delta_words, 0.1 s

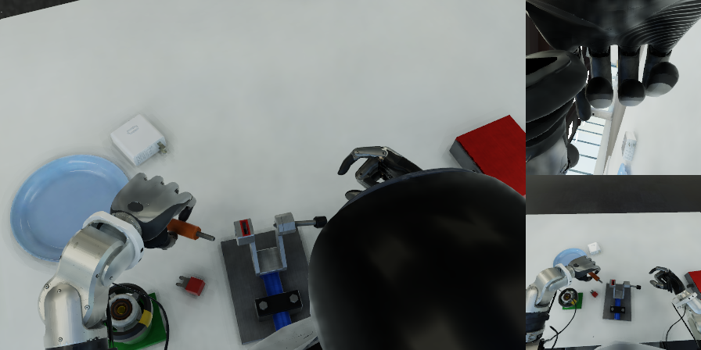R 109 600 337, -98 -6 -21, 21 0 -98, 26, tips -5 -71 136, -6 -111 134, 5 -76 88, 19 -80 85, 30 -85 75. L -109 634 292, 16 99 5, 39 -11 91, 16, tips -1 80 133, -3 110 133, 7 79 84, 22 81 85, 36 82 77. Camera 714, 0 86 50, 100 0 0

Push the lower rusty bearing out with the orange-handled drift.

R right 0 tipaway 0 open 4t500500500i500500500 L left 7 up 42 near 7 tipnear 1 ccw 8 tipright 16 close 16r500500500
